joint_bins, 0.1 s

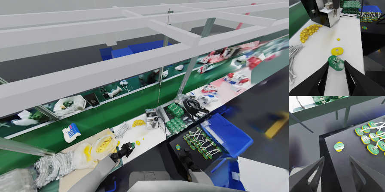R joints 21 -14 4 62 -13 5 7, 319 -314 -37, 71 8 -70, 7 -100 -4, 68. L joints -8 36 -40 -73 13 -11 14, 365 175 51, 54 -61 -59, -77 -64 -5, 43. Torso joints -30. Base. Camera 157 60 1028, 65 0 -76, -1 -100 0

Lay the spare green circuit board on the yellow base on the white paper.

128 128 128 128 128 128 128 196 128 128 128 128 128 128 128 117 128 128 128 128
